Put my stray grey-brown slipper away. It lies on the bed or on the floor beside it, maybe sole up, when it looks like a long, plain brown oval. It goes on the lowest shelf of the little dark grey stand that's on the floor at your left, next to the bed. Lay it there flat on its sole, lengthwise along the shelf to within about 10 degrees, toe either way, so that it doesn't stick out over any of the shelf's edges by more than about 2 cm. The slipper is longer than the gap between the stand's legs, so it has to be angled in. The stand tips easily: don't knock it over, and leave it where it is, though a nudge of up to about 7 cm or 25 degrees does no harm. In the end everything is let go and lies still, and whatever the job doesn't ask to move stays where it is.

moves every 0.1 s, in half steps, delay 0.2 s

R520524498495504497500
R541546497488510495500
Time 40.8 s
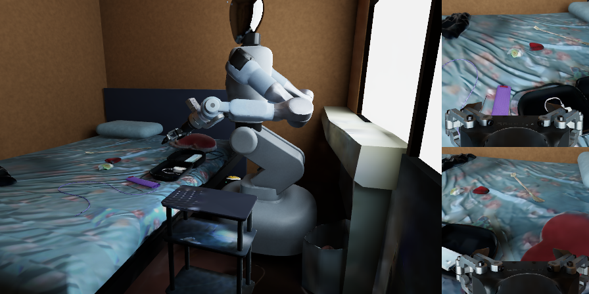C513 R485570733418558501504503600103e623529682 L437569575430558542551499586104e580531546

R566578492479516491500e532446472
R580592488474520489500e537434477
R597612483472524483500
R598610480473528485500
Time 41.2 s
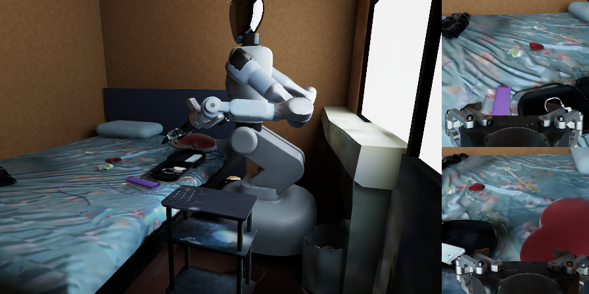C513 R494579733420560502512513598103e626524677 L437569575430558542551499586104e580531546

R598610479471532487500e516456460
R596612479473536487500e516456475
R597620477473538485500
R591618476474542489500
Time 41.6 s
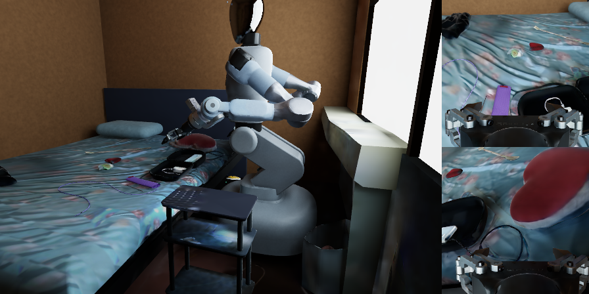C513 R512601730427568506534529589103e629516668 L437569575430558542551499586104e580531546

R580622482476544488500e486510465
R572626482478546488500e488516487
R559634481480546487500
R551638481479550485500
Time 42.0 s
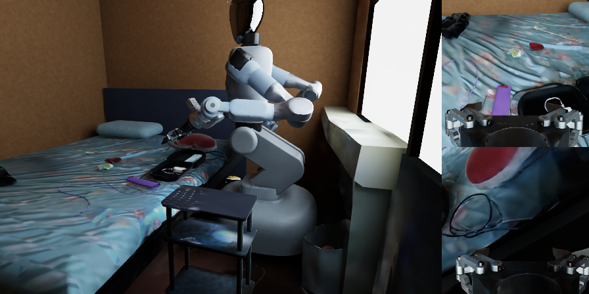C513 R530625727436575515562539568103e627516660 L437569575430558542551499586104e580531546

R535640486479550485500e471560516
R526642489481548485500e463570525
R514644492482546480500
R507644494481546478500
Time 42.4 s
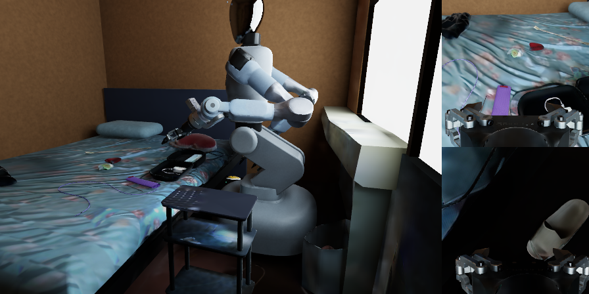C513 R540652725452584525586538535103e621525660 L437569575430558542551499586104e580531546

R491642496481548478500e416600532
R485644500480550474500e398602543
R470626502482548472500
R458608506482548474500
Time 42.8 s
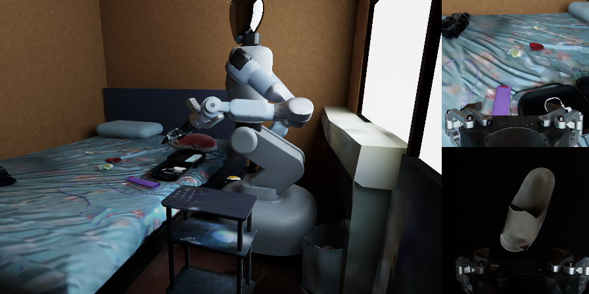C513 R541681726477594527597525497103e606544665 L437569575430558542551499586104e580531546

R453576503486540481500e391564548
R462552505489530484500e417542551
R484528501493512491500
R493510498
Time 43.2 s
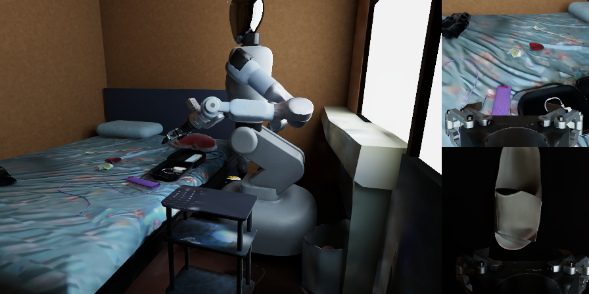C513 R534700727500598519593507464103e584560673 L437569575430558542551499586104e580531546

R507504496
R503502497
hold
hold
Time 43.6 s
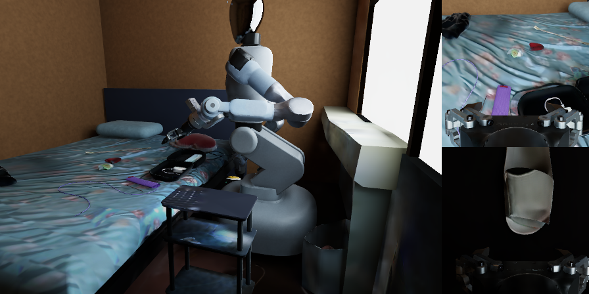C513 R532703727503598518592504461103e579562676 L437569575430558542551499586104e580531546

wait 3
R513516509501502498500
R521534517503502497500
R527544521503502495500
R529548521502502493500e476508555
R523550523e467510561
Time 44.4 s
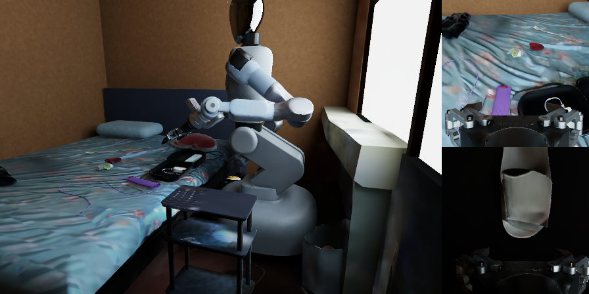C513 R535707729504598519592503461103e577563679 L437569575430558542551499586104e580531546

R519552522
R513548511
R510540507
R505522503
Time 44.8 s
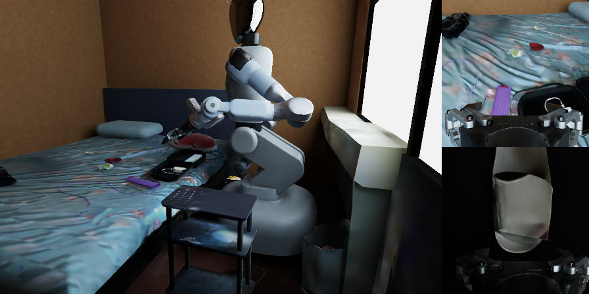C513 R538717733506598520592502461103e570565688 L437569575430558542551499586104e580531546

R502506499
hold
hold
hold
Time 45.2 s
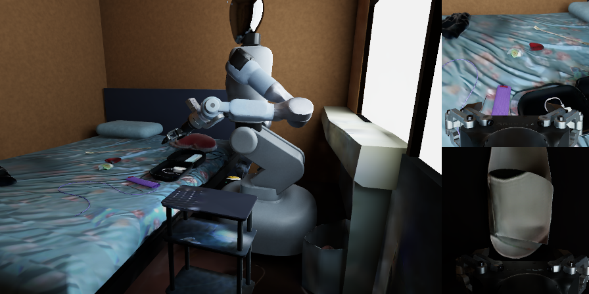C513 R540721734507598519592501460103e563566692 L437569575430558542551499586104e580531546

R496502501
R495506504
R495508505
R500508506
R503508503
R503508503
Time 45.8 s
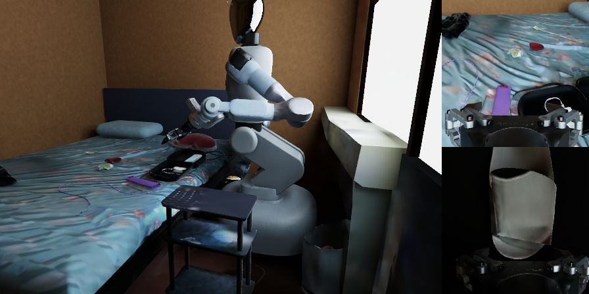C513 R539722735507598519592502460103e561566692 L437569575430558542551499586104e580531546

R501510504
R500500500
R500500500
R507510494
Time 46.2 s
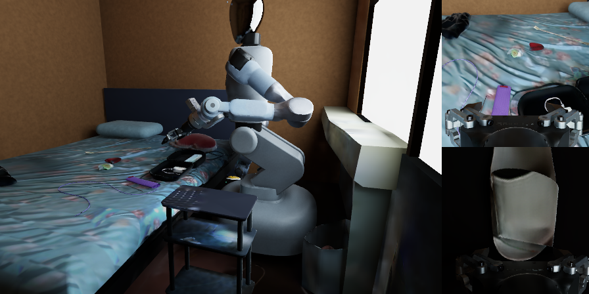C513 R538721736507598520592502460104e560566693 L437569575430558542551499586104e580531546

R503504497
R503498510
R505496517
R509496518
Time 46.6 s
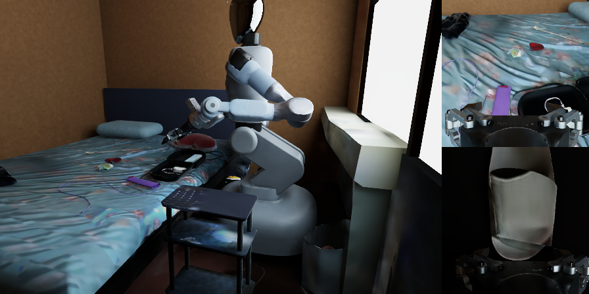C513 R539723735507598519592501460104e560566693 L437569575430558542551499586104e580531546

R508500512
R507500510
R506500515
R504500515
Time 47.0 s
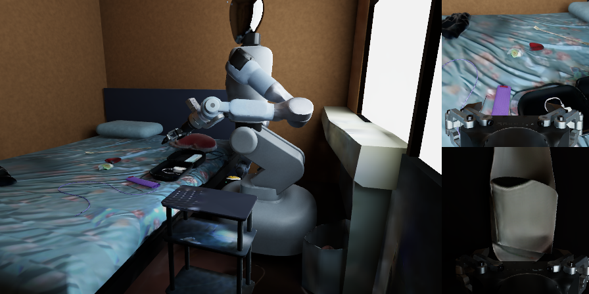C513 R540722738507598519592501461104e561566695 L437569575430558542551499586104e580531546

R504500513
R502500508
R501500504500502500460e501498512
R499500502500502500460e501498512
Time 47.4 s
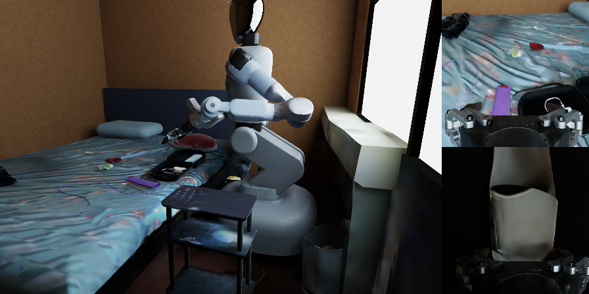C513 R541722740507598519592501461104e560565696 L437569575430558542551499586104e580531546

R500500500500500500460
R500500500500500500460
R501504498500500500460
R501504498500500500460
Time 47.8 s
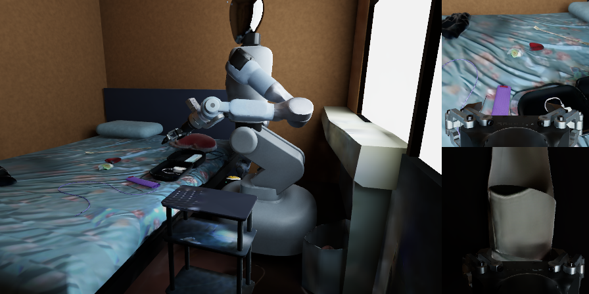C513 R541721741507598519591502460092e561565697 L437569575430558542551499586104e580531546

hold
hold
hold
R498482499
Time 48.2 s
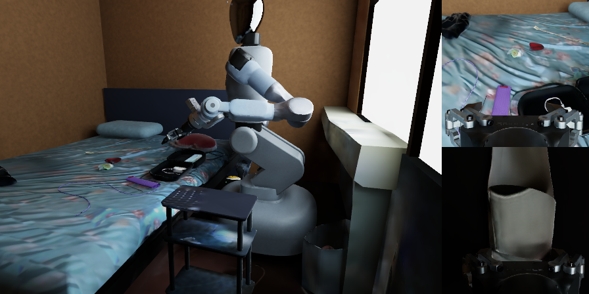C513 R541722741507598519591501460092e562565697 L437569575430558542551499586104e580531546

R498464499
R496444501
R492430502
R495416504
R499410504e592466495
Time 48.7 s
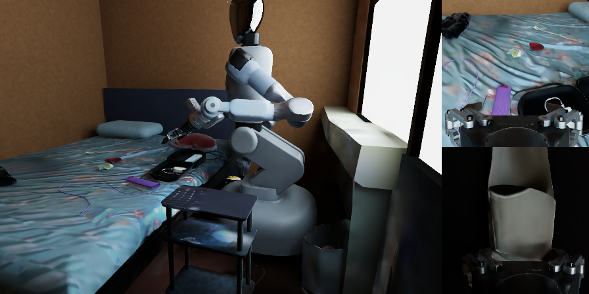C513 R542714740508598519592500460092e573563694 L437569575430558542551499586104e580531546

R506408507e589460506
R509408510
R510410506
R513410509
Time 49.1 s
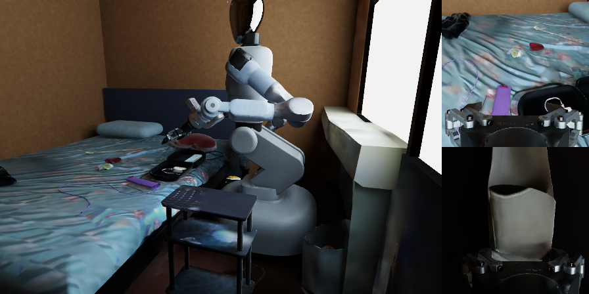C513 R544696740508598518591501459092e591557692 L437569575430558542551499586104e580531546

R514410513e564454513
R515414510e559452519
R512428507
R509442504
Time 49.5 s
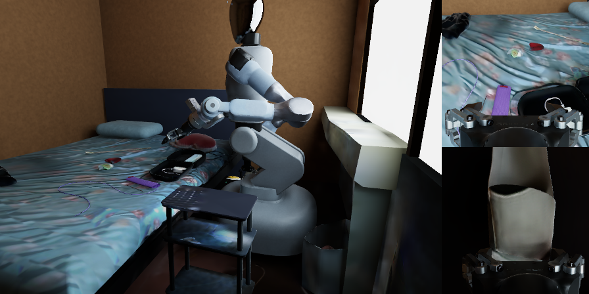C513 R548677741507598519591501460092e605548692 L437569575430558542551499586104e580531546

R504466507
R502488508
R501498504
R501498504
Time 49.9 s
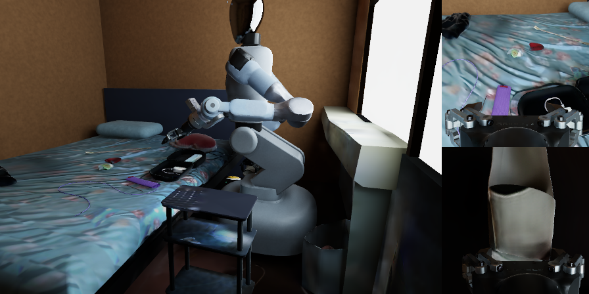C513 R550670741507598519592502460092e610543692 L437569575430558542551499586104e580531546

R501498504
R501500504
R501500504
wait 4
R507472496512496505490 L499496513494506510460
R512442492524492510490 L498492523487514520460
R518408474531484514490 L501492539481520528460e517454470
R512386470536480517490e584390466 L501492548478524533471e513448459
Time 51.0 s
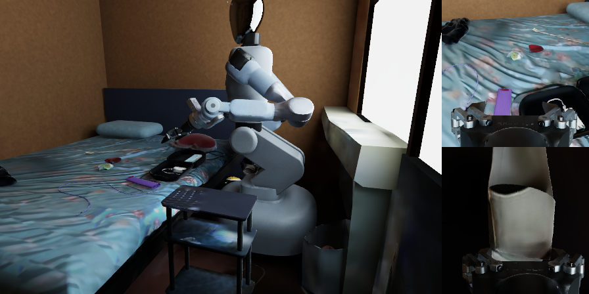C513 R551665743504596526592506461092e614539691 L436568577428555542554505584084e581530545

R503374468534476517490e576380483 L508494558475530536483
R492370473532472518490 L504492559474530539492
R476370475530470517490 L502492558474530539500e491480467
R468374474527468515490 L500490558474530541500e483484461
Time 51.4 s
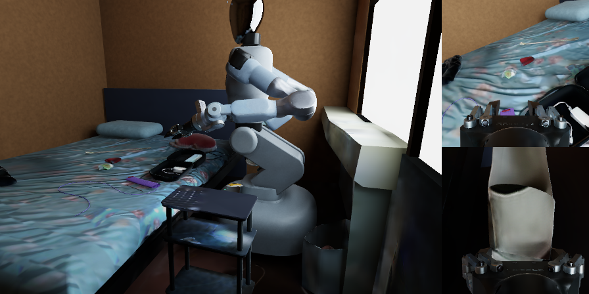C513 R552642740488586550595525480092e628519684 L435565586423543547562536569047e583523540

R446382470523462516490e527410515 L504492559472530541500
R436390466521458515490e521420521 L502492558472530541500
R419402456519454515490 L498488559474530541500
R411414450516452514490 L495486557474530541500
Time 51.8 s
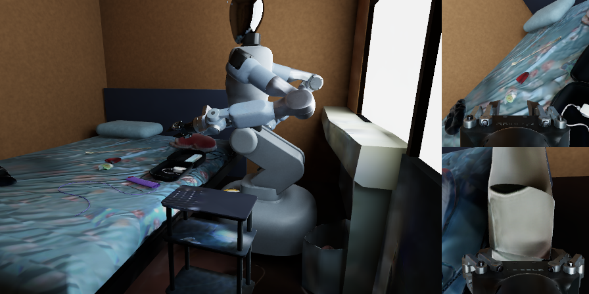C513 R544617736464571560592537511092e635500684 L435562598423529557559568544046e580522535

R401430443513450515490 L497486557475530543500
R397442438512450513490e500492521 L495486557473530543500
R395454432510450512490e497510519 L495486555473528543500
R394460432510450514490 L495482557475530543500e439518461
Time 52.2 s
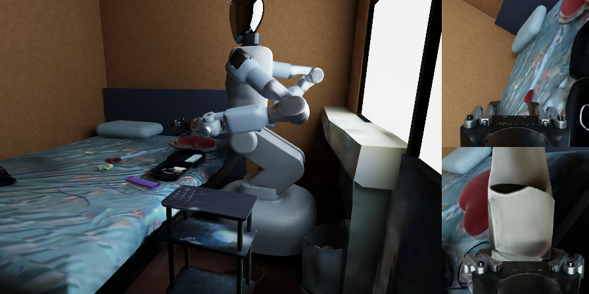C513 R525600726437559550577542548092e637492691 L435559610430519568540590516046e573528533

R387466432512448513490 L495484557475530543500e427510446
R388474428510448512490 L497486557473530543500
R384476427511448509490 L498486559473530543500
R384478429513448509490e462576557 L496484559473530543500e407502450
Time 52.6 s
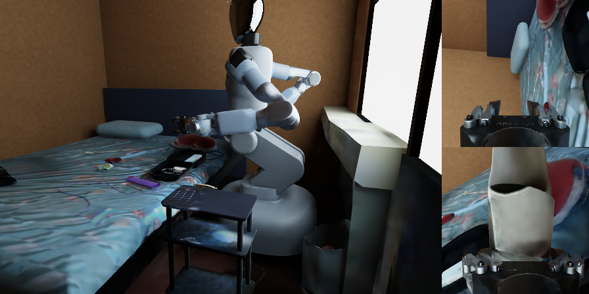C513 R503593712418550527550542575092e634498700 L434556621441513579510599491046e561532526

R381478432515450510490e453584553 L494484560473530543500e392492443
R381482438517450510490 L498488561471532544500
R379482439521450507490 L495484562473532543500
R380480443523450506490 L493482564473530543500
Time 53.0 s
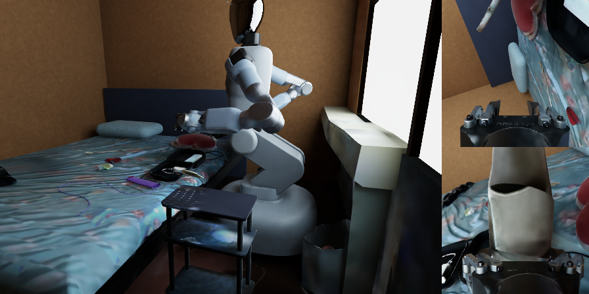C513 R480590697410545499516535592092e625513713 L434553633455514588474592472046e543533518

R386474441522452504490 L493484564474528541500e388492480
R393476445523452502490e389578556 L495486564477528538500e387488484
R417476451519460501490e406560541 L490498559486516523500
R438480466515472502490 L485506558496506509500
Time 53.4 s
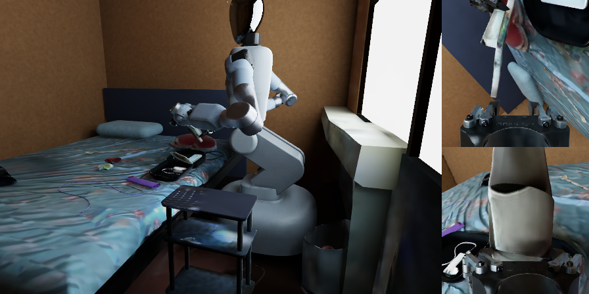C513 R454587683416546471477518596092e605530729 L433551648470522593439570464046e522534515

R471492477506484500490 L491506536
R490496493 L495500512e482498501
R503502495 Le490490493
R503500495
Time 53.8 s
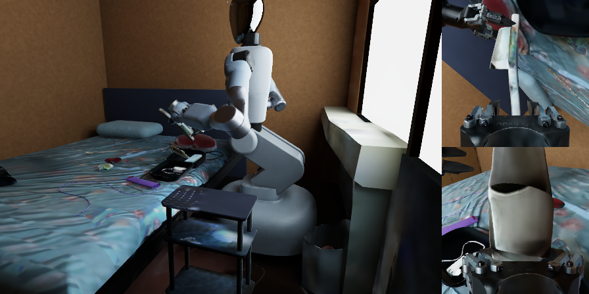C513 R446584680420548464465512593092e593537734 L431551655472522593435567465046e513537518

R502500493
R502500493
R501500496
hold
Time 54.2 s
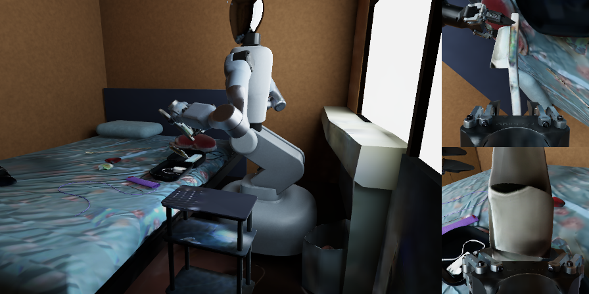C513 R447584680420548464465512593092e593537734 L431552655472522593435567464046e512536517

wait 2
L490506522499500496500
L481510545498500494500
L475508559500500494500
L474508561500500494500e445526541
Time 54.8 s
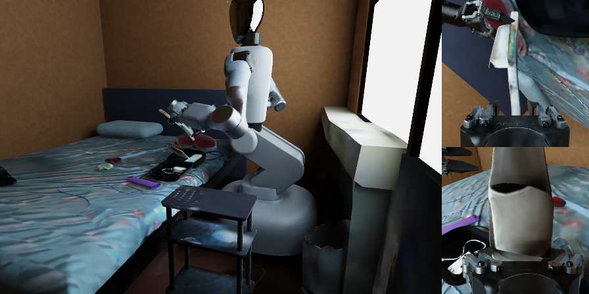C513 R447584679420548464465512593092e593537734 L430552658472524593436568464046e510538519

L475508553500500494500e446514530
L480508545501500496500
L491504526501500498460
L498502509499500498460e490500503
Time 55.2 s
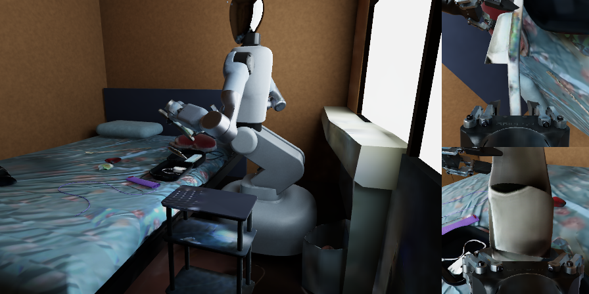C513 R447584679420548464465512593092e593537734 L424554670473525593440571464046e501544527

L500502500498500501466e493494496
L500500500500500500484
L500500500500500500484
L500500500500500500484
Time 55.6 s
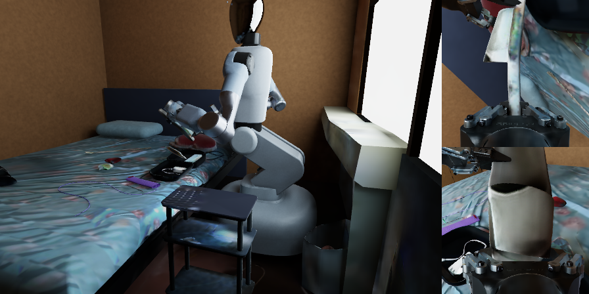C513 R447584679420548463465512593092e593537734 L424555671473525593440571463016e499545529

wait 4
R500500500502500499514
R500500500502500499512
R500498500500500500510
hold
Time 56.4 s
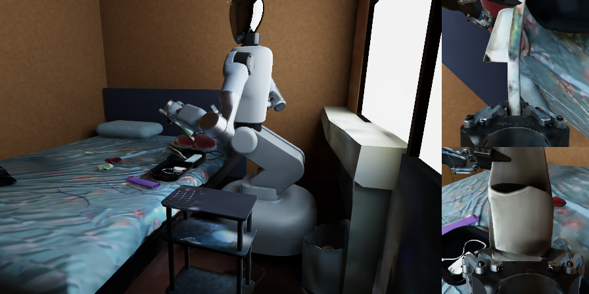C513 R447584679420548464465512593096e593537734 L424554671473525593440571463016e499545529

hold
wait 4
R522488510
R543476519
R564462528
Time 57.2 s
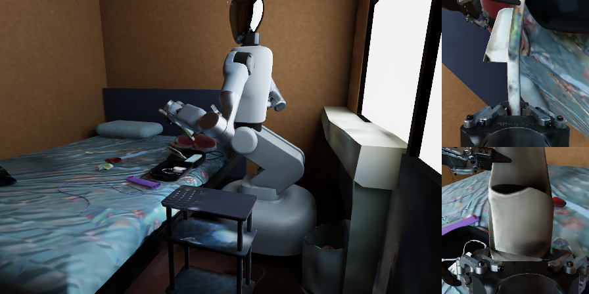C513 R447584679420548464465512593102e594535735 L424555671473525593440571463016e499545529

R576454533 Le486484487
R578454534 L506514484510496493490e510482476
R578456532 L510528470520492484490
R566464527 L528556438532484472490
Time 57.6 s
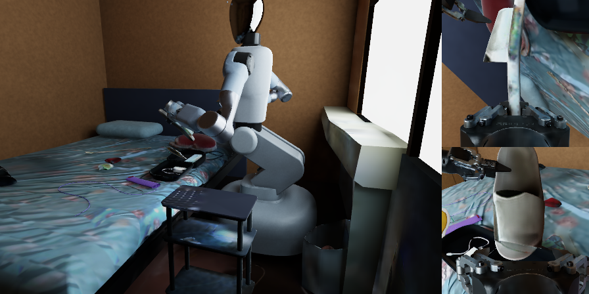C513 R460576686420548464465512593102e605519739 L424554670473523593441572465016e500544527

R554472522e554434470 L540564414539480468490
R529484513e533468476 L559580394536478465490
R508496506 L565576384534476467490
L573568382529476471490
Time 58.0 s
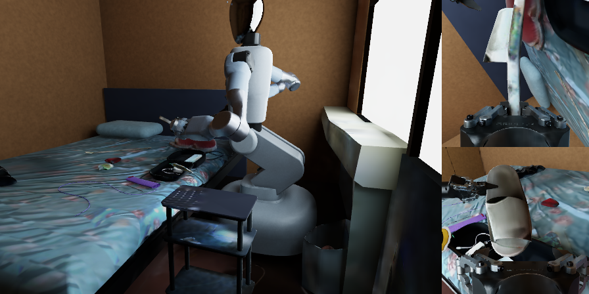C513 R472569690421548463464512593102e615503737 L430562658465505594458588480016e515540521

L574564381523474473490
L576554381518474476490
L576552381516474477490
L577548383513472480490
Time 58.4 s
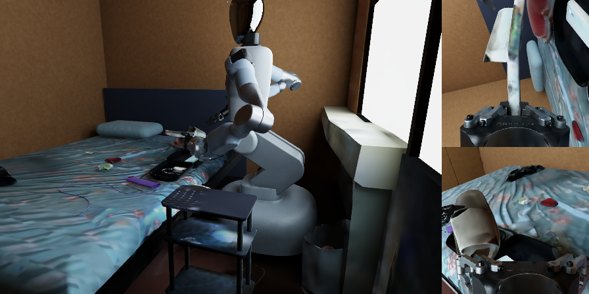C513 R473569691420548463465512593102e617502736 L444573634449492586477597495016e536531515

L579548382511472480490
L581546382509472481490
L578546380505470480490
L579548382501470481490
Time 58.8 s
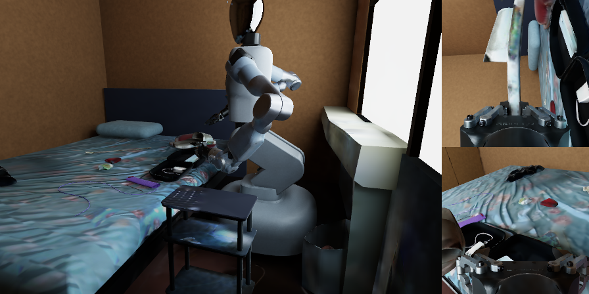C513 R473569691420548463465512593102e617502736 L460581610433491573491600503016e552520512

L579548382499470482490
L579552382495468481490
L577554383493466481490
L576558385491466482490
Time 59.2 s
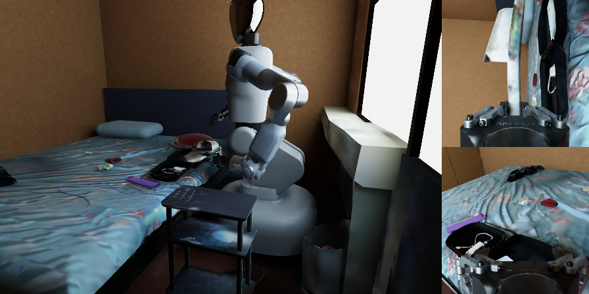C513 R473569691420548464465512593102e617502736 L475589586418499557502600505016e565510514

L574564388489466482490
L570572389487466483490
L569578391485466483490
L561586393481466483490
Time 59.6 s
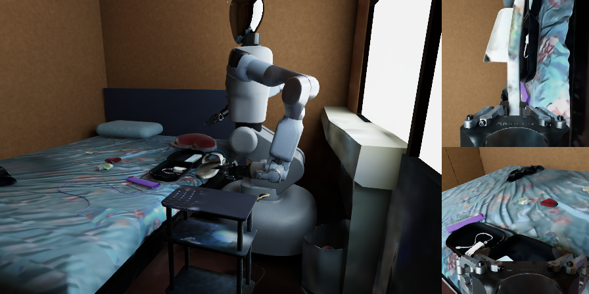C513 R473569691420548464465512593102e617502736 L489601563407513534514599501016e576505520

L556592397481466483490
L545596402481466485490
L539602404479464485490
L531606404477462486490e506572559
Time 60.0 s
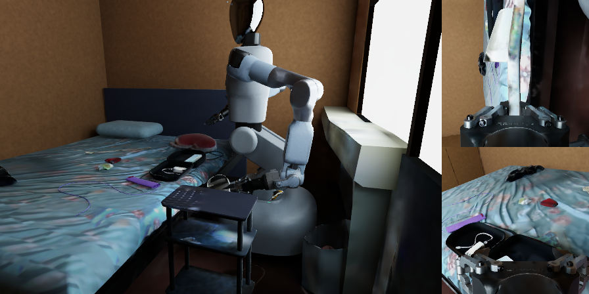C513 R473569691420548464465512593102e617502736 L502619542404527508527596494016e583509530

L523608406475462486490
L512604411475462486490
L506598417476462488490
L500576435481468491490
